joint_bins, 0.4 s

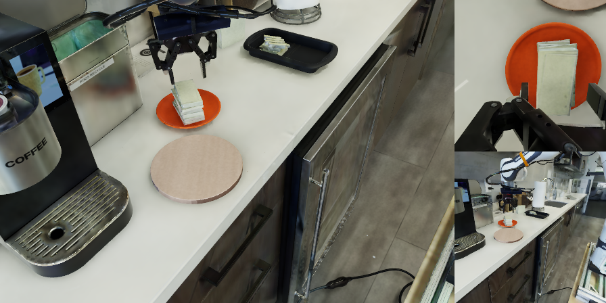R joints -1 25 6 -98 -4 123 41, 662 51 303, -1 0 -100, 58 81 -1, 67. Camera 108 590 790, 47 -56 -68, -79 -61 -5

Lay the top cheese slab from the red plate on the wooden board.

129 136 127 127 126 137 129 190
